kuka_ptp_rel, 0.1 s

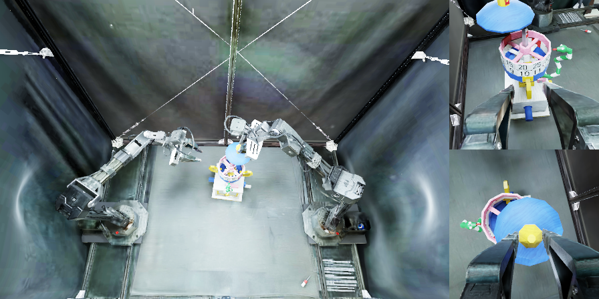R joints -32 10 -35 10 86 -17, 221 -43 374, 12 48 -87, 97 -22 1, 26. L joints 58 -12 22 -69 65 90, 217 120 311, -16 -90 -40, -99 16 1, 33. Camera -230 48 1236, 46 -3 -89, 0 -100 3

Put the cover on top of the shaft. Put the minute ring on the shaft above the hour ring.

R: PTP_REL {A1 0.34, A2 0.34, A3 -0.49, A4 0.27, A5 0.29, A6 -0.56}
R: GRIP(12.8)
L: PTP_REL {A1 0.01, A2 0.03, A3 0.05, A4 -0.03, A5 0.01, A6 0.05}
L: GRIP(32.5)
